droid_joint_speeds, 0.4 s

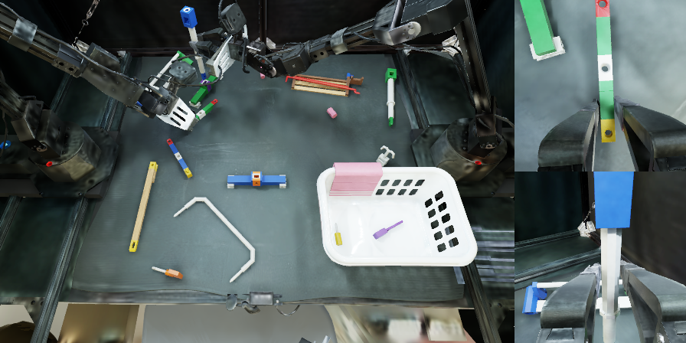R joints -21 37 -1 10 -37 -9, 262 168 171, 45 90 -1, 90 -45 1, 14. L joints 11 -5 58 62 22 -95, 124 192 31, 41 -34 -85, -63 -77 0, 11. Camera -399 -5 674, 50 2 -87, 1 -100 -2

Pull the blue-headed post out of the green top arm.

[0.00, 0.00, 0.00, -0.01, 0.00, 0.01, 1.00, 0.00, 0.00, 0.00, 0.00, 0.00, 0.00, 1.00]
